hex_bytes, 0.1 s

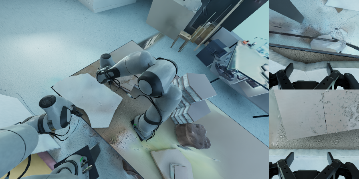R -92 844 474, -2 100 -4, 85 0 -53, 90. L -282 845 166, 5 100 7, -86 0 52, 89. Camera 919, 22 87 44, 97 -25 0

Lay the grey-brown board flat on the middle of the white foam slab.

87F86973480080080000075A80A768800800800016
